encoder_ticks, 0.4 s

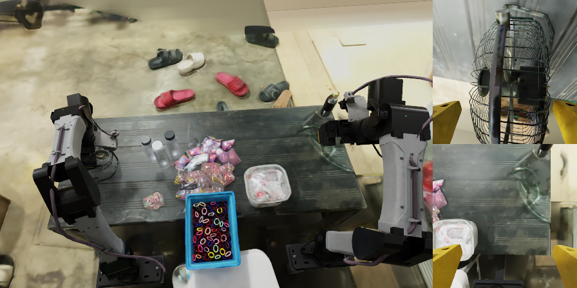R joints -13 77 97 -84 -6 -11, 272 -352 305, 45 1 -89, 0 -100 -2, 94. L joints 14 113 98 -65 -17 98, 394 460 133, 10 33 -94, -98 -12 -14, 94. Camera -109 25 935, 52 -2 -85, -8 -100 -2
1902,2928,3153,1088,1978,1926,94,2207,3333,3168,1307,1858,3160,94

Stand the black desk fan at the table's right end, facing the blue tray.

1902,2928,3153,1088,1978,1926,94,2217,3332,3164,1309,1872,3161,94
